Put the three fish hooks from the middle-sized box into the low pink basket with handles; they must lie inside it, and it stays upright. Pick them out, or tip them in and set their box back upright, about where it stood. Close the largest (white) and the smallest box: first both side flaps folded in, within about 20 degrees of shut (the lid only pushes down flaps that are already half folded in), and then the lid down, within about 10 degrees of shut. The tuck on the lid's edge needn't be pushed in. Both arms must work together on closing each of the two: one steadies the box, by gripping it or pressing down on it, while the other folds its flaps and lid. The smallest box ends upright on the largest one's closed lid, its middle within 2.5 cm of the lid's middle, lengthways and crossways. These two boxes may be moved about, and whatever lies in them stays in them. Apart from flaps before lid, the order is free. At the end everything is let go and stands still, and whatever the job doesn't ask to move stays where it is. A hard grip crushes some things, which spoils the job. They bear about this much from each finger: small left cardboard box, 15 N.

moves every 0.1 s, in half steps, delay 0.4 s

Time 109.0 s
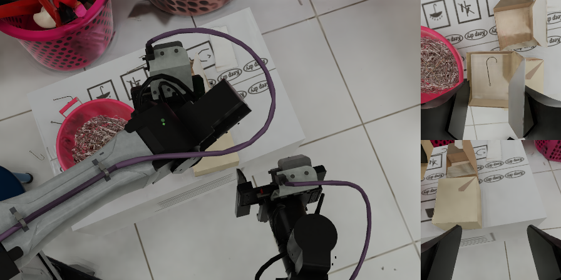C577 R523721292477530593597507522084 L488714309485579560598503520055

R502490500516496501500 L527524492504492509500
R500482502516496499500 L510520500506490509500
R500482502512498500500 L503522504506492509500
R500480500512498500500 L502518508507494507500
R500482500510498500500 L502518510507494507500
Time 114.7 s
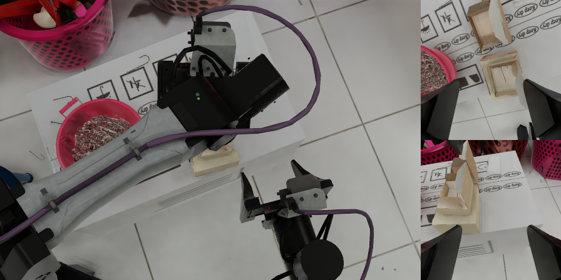C577 R524719291475516596597506524084 L498707313492583555599511499084

L522472506487570476500
L527472501487570476500
L532474497489570476500
L534474497488570474500
L536476499488570474500
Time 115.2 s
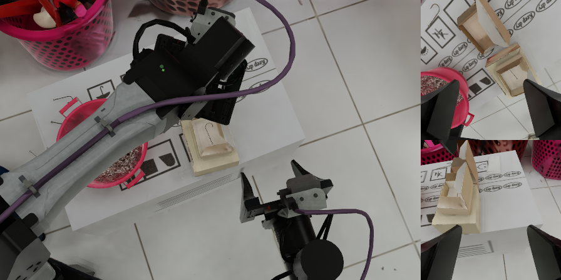C577 R524719291475516596597506524084 L495709317510590542595505468084

L537478501487570476500
L532486497483570479500
L529494490482568481500
L523496485480568482500
L523500483484558481500
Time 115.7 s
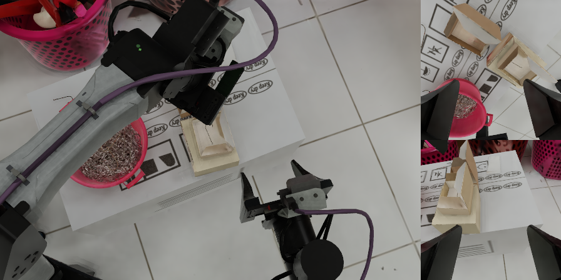C577 R524719291475516596597506524084 L495708319527592527579495439084

L523500481486548480500
L520502479488540482500
L521498483491534484500
L522498487491528484500
L520498488492522483500
